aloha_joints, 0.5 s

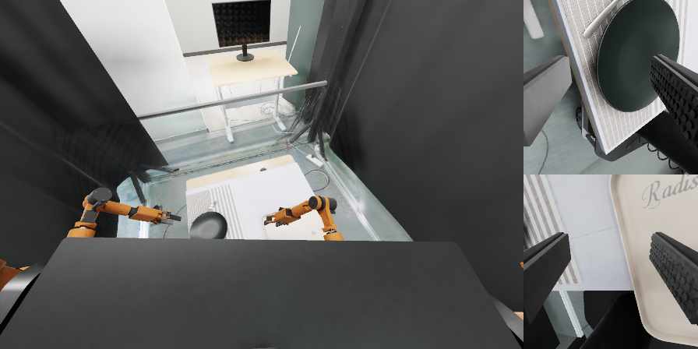R joints 105 -97 -97 -76 22 86 6, 323 -51 110, 3 45 -89, 3 -89 -45, 59. L joints -83 -70 78 -93 -56 91 3, 330 441 123, 8 -58 -81, 9 -81 58, 58. Torso joints 14. Base. Camera 56 -1 961, 56 0 -83, 1 -100 1
[-1.445, -1.224, 1.366, -1.621, -0.984, 1.589, 0.056, 0.80, 1.828, -1.685, -1.690, -1.334, 0.377, 1.502, 0.111, 0.81, 0.014, 0.000, 0.000, 0.000]

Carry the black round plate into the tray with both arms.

[-1.459, -1.196, 1.356, -1.499, -1.061, 1.592, 0.179, 0.82, 1.802, -1.819, -1.775, -1.170, 0.420, 1.226, 0.235, 0.83, 0.014, 0.000, 0.000, 0.001]
